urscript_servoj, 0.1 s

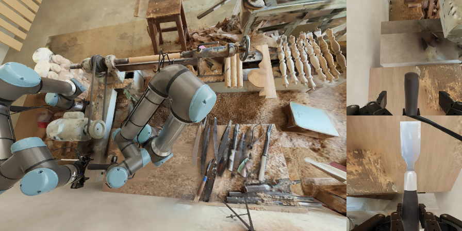R joints -119 -131 158 -147 -116 37, -251 -266 160, -19 61 -77, -95 -30 0, 31. L joints -31 -60 60 -78 -103 -46, -270 -212 264, -9 28 -95, 96 29 0, 88. Camera 8 -715 900, 20 27 -94, 36 -92 -18
servoj([-2.0725, -2.2909, 2.7597, -2.5732, -2.0236, 0.6422]) # right
rq_move(164) # right
servoj([-0.5340, -1.0430, 1.0418, -1.3637, -1.7952, -0.8067]) # left
rq_move(0) # left

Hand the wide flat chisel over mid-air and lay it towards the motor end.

rq_move(253) # right
servoj([-0.5348, -1.0496, 1.0727, -1.3904, -1.7967, -0.8139]) # left
rq_move(91) # left
